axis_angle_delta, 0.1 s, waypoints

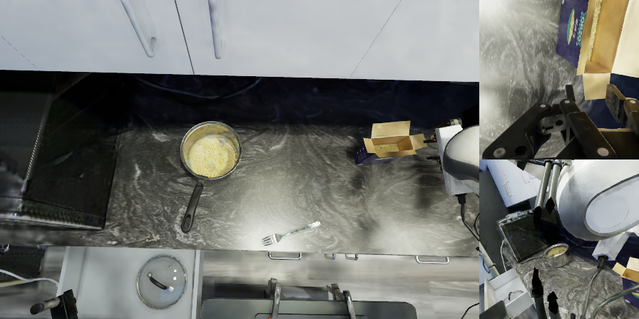R 575 -294 182, 31 4 -95, 93 21 31, 38. Camera 338 194 842, 30 0 -95, 0 -100 0

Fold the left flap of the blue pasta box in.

position: 4.6 -4.9 -1.1; rotation: 0.60 -0.49 -0.63 8.4; gripper: 3.8
